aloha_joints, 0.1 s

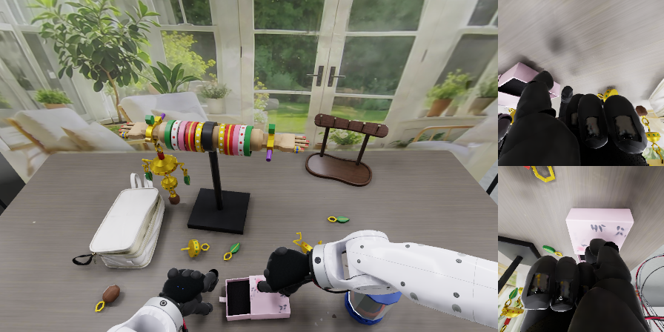R joints -39 -38 -3 -96 -59 -22 -7, 341 -69 57, -22 13 -97, -50 -86 0, 0, tips -5 -148 198, 1 -144 188, -10 -117 108, 4 -115 106, 15 -113 97. L joints 108 -59 -57 -111 77 18 -15, 334 82 34, 2 -46 -89, 100 6 -1, 26, tips -15 140 197, -4 161 185, -8 129 111, 4 125 96, 20 119 86. Camera 87 -21 690, 73 2 -68, 2 -100 -1
[1.891, -1.030, -1.002, -1.933, 1.339, 0.321, -0.259, 0.28, -0.015, 0.140, 0.197, -0.004, 0.161, 0.185, -0.008, 0.129, 0.111, 0.004, 0.125, 0.096, 0.020, 0.119, 0.086, -0.676, -0.664, -0.057, -1.680, -1.033, -0.388, -0.122, 0.00, -0.005, -0.148, 0.198, 0.001, -0.144, 0.188, -0.010, -0.117, 0.108, 0.004, -0.115, 0.106, 0.015, -0.113, 0.097]

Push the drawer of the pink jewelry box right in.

[1.882, -1.041, -0.991, -1.923, 1.356, 0.328, -0.258, 0.26, -0.015, 0.140, 0.197, -0.004, 0.161, 0.185, -0.008, 0.129, 0.111, 0.004, 0.125, 0.097, 0.020, 0.119, 0.086, -0.688, -0.677, -0.065, -1.658, -1.049, -0.379, -0.138, 0.00, -0.005, -0.148, 0.198, 0.001, -0.144, 0.188, -0.010, -0.117, 0.108, 0.004, -0.115, 0.106, 0.015, -0.113, 0.096]
